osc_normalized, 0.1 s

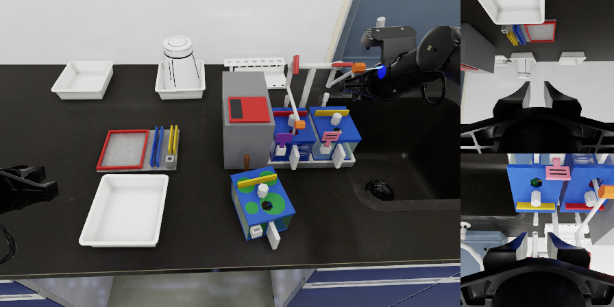R 477 -314 254, 62 2 -79, -4 100 -1, 25. L 253 287 269, 84 -7 -54, 7 100 -2, 20. Camera 2 -3 604, 66 -3 -75, -2 -100 3

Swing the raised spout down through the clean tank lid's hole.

[0.075, 0.003, 0.095, 0.003, -0.072, -0.010, 0.40, 0.000, 0.000, 0.000, 0.000, 0.000, 0.000, 0.54]
